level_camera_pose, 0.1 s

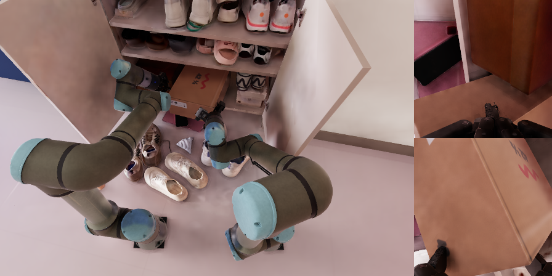R 35 816 664, 2 56 83, 55 -70 46, 88. L -191 772 780, 47 76 45, 25 -60 76, 0. Camera 1063, 0 85 53, 100 0 0
R509704416502556583555430546088 L452693445547576545525440576000

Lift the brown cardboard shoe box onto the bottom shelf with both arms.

R508704417501556583555431547088 L454693446548576544525440576000
